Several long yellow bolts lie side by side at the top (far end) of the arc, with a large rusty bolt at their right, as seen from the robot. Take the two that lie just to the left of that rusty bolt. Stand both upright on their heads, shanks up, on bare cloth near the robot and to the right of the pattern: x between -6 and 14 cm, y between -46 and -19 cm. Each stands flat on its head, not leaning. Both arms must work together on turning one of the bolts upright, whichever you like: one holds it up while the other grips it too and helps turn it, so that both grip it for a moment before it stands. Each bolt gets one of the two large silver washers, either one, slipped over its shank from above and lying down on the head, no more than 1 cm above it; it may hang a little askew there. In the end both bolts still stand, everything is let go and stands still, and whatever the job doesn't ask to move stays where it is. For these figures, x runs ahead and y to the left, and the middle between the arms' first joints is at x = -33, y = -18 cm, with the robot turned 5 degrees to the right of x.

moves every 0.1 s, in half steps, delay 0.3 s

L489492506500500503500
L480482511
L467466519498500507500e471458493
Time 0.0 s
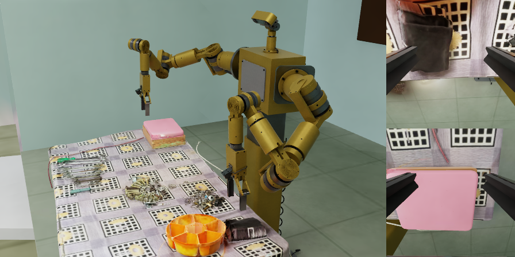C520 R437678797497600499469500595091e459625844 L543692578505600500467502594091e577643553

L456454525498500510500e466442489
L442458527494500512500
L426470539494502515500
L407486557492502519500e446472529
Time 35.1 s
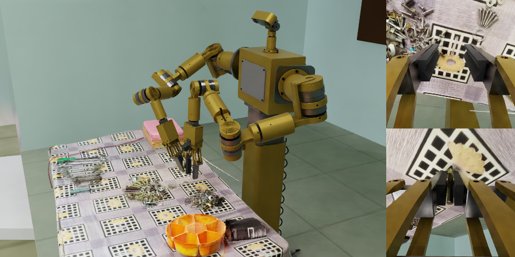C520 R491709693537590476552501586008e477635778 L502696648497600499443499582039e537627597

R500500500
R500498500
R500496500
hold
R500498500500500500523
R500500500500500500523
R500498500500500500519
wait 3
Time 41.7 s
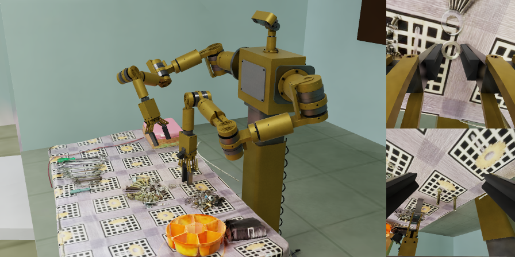C520 R468690719537590477552500586089e464626796 L497713664498600498444500583026e536632612

L500500500500500500477
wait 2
L500490500
L500480500
L503458510500506500490
L505442519500512500490
L509430539501526502490
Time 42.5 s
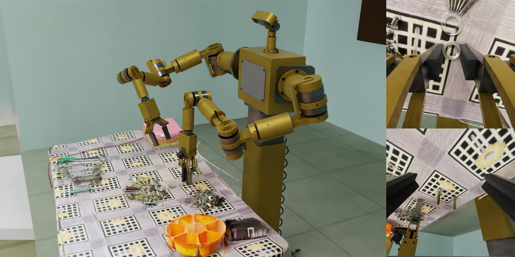C520 R468690719537590477552500586089e464626796 L496711664498600498444500583025e535630612

L514426555501536502490
L522440578501550502490
L527456594501560502490
L533476597500562503490
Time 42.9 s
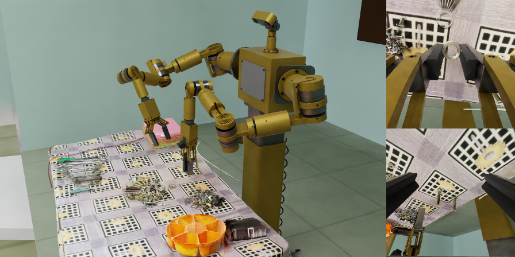C520 R468690719537590477552500586089e464626796 L499700669498600499455500589025e534625616

L533490597500562503490
L528500583500552500490e505468557
L524502568500540500490e505468547
L513508541498528501490
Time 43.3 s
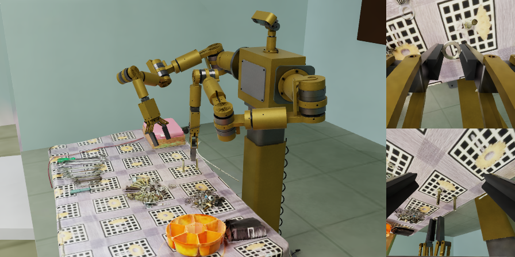C520 R468690719537590477552500586089e464626796 L504692687497600501498499600025e533617627

L510514528498518501490
L506514513500508500490
L504512505
L500506500e496488495
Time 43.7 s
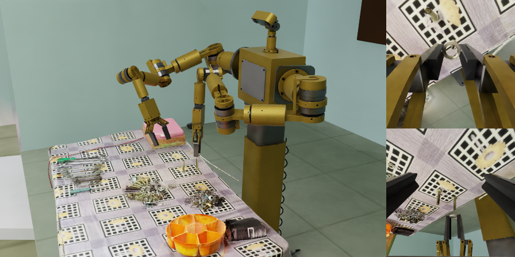C520 R468690719537590477552500586089e464626796 L509693699497600501525500597025e534613636

Le497484497
L495498497
hold
hold
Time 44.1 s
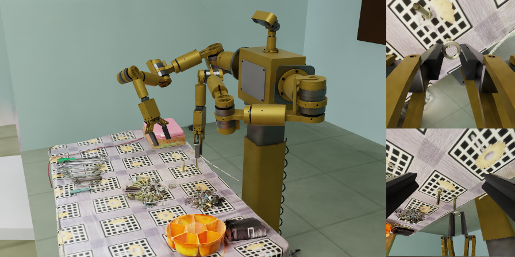C520 R468690719537590477552500586089e464626796 L510696701498600502527499596025e534613637

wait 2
L499500498
L496500495
L495502494
L498506494
L499506496e497486493
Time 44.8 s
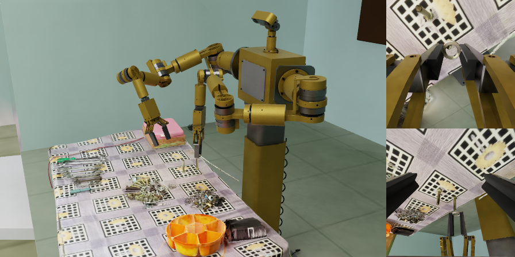C520 R468690719537590477552500586089e464626796 L509696700497600501527499596025e534612637

L499506498e496480495
L495500497
L496498498
hold
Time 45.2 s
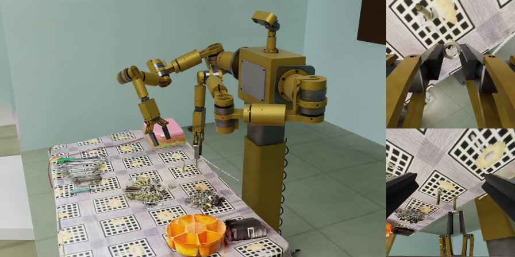C520 R468690719537590477552500586089e464626796 L509697700498600502528499596025e534612636

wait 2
L500502500
hold
L500506500
L500510500
L502516499
L502522499e499496496
L500528500e499498498
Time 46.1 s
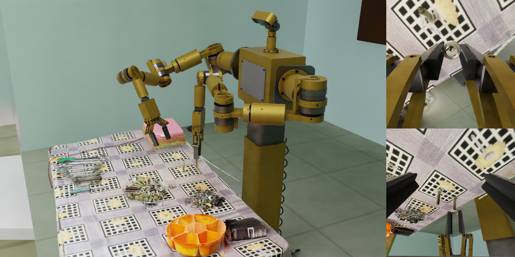C520 R468690719537590477552500586089e464626796 L509697700497600502527499596025e533610636

L497530497
L500532497
L502534499
L502528499
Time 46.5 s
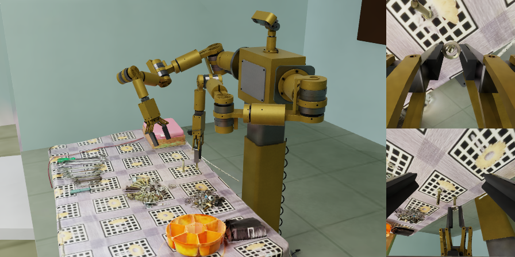C520 R468690719537590477552500586089e464626796 L509702700497600502527499596025e533611635

L503522500
L500514500
L500510500
L500506500e500490500
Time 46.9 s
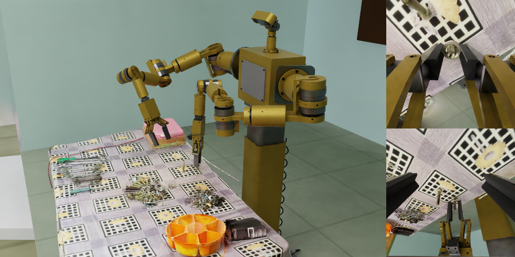C520 R468690719537590477552500586089e464626796 L509707700497600502527499596025e534614635

Le497488500
L497498497
hold
hold
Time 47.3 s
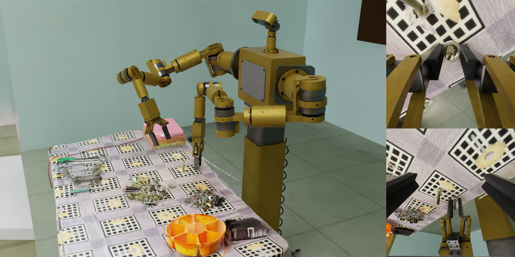C520 R468690719537590477552500586089e464626796 L509710700498600502527499596025e534615635

hold
L500504500
L500504500
L500506500
L499506498
L499504498500500500515
L500502500500500500515
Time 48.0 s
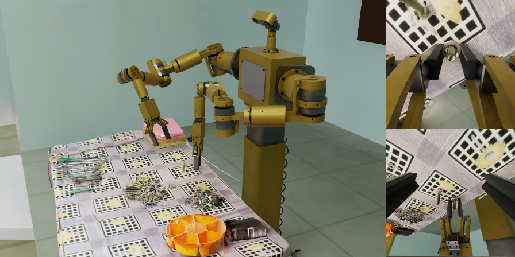C520 R468690719537590477552500586089e464626796 L509710700497600502527499596025e534614635

L500500500500500500513
hold
L500490500
L500482500
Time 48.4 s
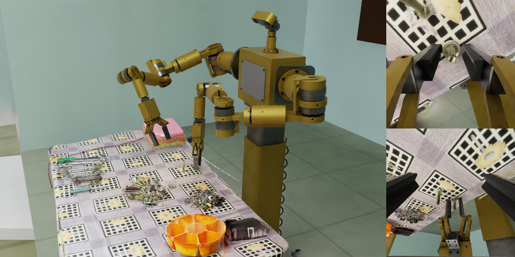C520 R468690719537590477552500586089e464626796 L509710700497600502527499596037e534614635

L500460500e497464500
L500442500e496452501
L491432495
L489432493501496502500
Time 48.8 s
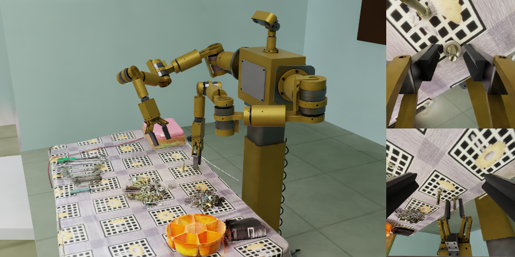C520 R468690719537590477552500586089e464626796 L509708699497600502527499596037e533612635

L477450478500490500500
L465468464498486501500
L445486436498476501500
L431496415500468500500
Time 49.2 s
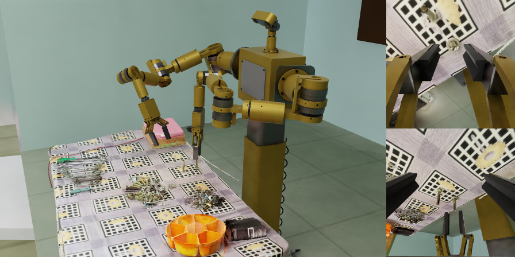C520 R468690719537590477552500586089e464626796 L507695697498600502524499597037e532604632

L414500392500460500500
L404502379500456500500
L405510376500454500500
L408520381500456500500
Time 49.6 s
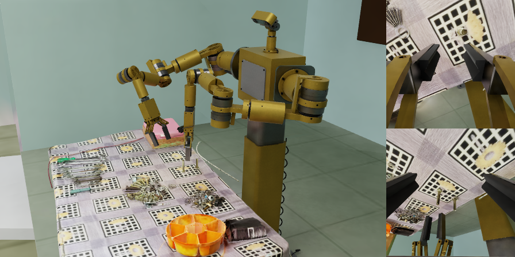C520 R468690719537590477552500586089e464626796 L496693684497600501507499600037e531602626

L426536403500464500500
L444550425500472500500
L464558449500482500500
L476560468500486500500
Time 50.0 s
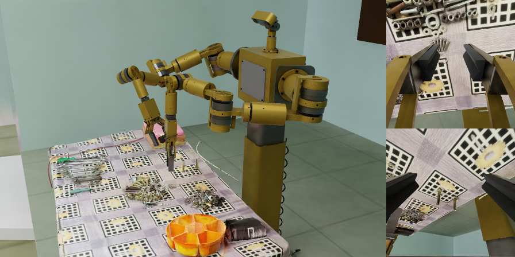C520 R468690719537590477552500586089e464626796 L474696657496600499473500596037e531605619

L491548486500494497500
L500536497
L503522503
L503512500e499508493
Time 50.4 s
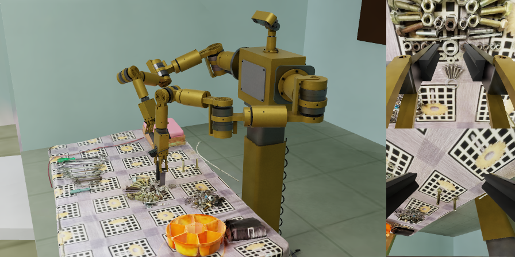C520 R468690719537590477552500586089e464626796 L468706650496600499464499593037e531610620

hold
hold
hold
hold
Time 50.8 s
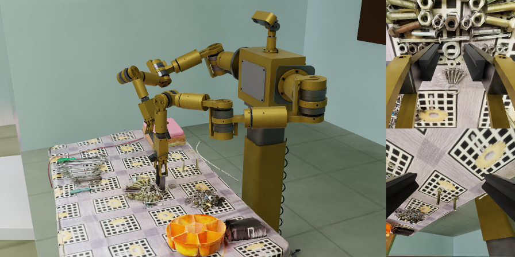C520 R468690719537590477552500586089e464626796 L468710650497600500464500593037e531612622

L503500500500500500473
L503502500500500500473
L502506499500500500483
L502506499
L500504500
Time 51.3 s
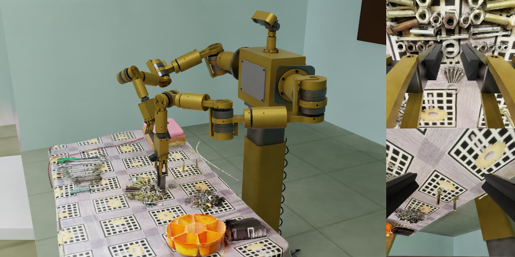C520 R468690719537590477552500586089e464626796 L469710651498600500464499593010e531612622

L500502500
L501504502
L501506502
L501506502
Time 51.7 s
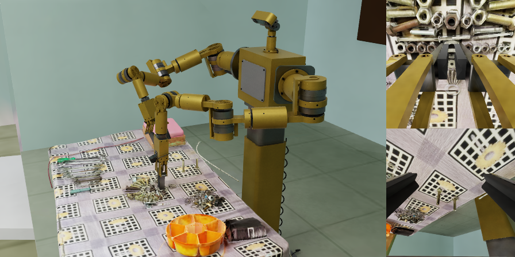C520 R468690719537590477552500586089e464626796 L469711650498600500464499593009e531613622

hold
hold
L500500500
hold
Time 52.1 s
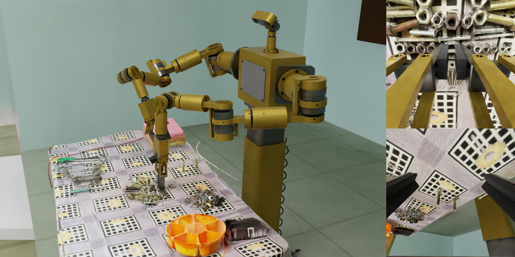C520 R468690719537590477552500586089e464626796 L469712650498600500464499593009e532613622

Le500498490
Le498498488
hold
hold
hold
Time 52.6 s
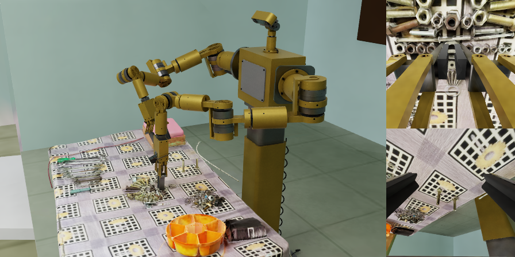C520 R468690719537590477552500586089e464626796 L469712650498600500463499593009e532613622

L500498500
L500496500
hold
hold
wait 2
